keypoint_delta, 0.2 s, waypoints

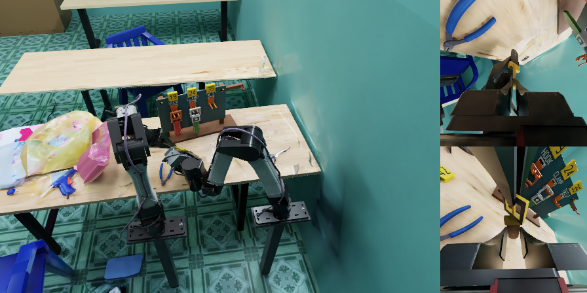R -135 886 804, -38 8 92, 68 -65 34, 29. L -193 829 800, 62 76 20, 28 -45 85, 7. Camera 974, 0 72 70, 100 0 0

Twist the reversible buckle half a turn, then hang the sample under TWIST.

R500500501509492503492508495 L500501500504500487495500512
